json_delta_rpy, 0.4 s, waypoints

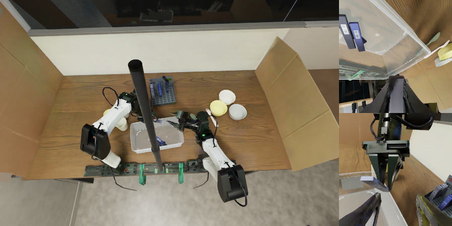R 229 -60 230, 39 92 -9, 91 -36 22, 43. L 245 24 178, -11 -60 -79, 81 -52 28, 18. Camera -166 -43 1007, 48 -2 -88, -4 -100 0

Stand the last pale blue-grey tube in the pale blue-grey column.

{"right": {"position": {"x": -17.7, "y": 12.4, "z": -4.2}, "rotation": {"roll": -0.7, "pitch": -0.4, "yaw": 3.2}}, "left": {"position": {"x": 5.9, "y": 0.8, "z": -3.2}, "rotation": {"roll": -0.3, "pitch": 6.7, "yaw": 6.3}, "grip": 0.15}}
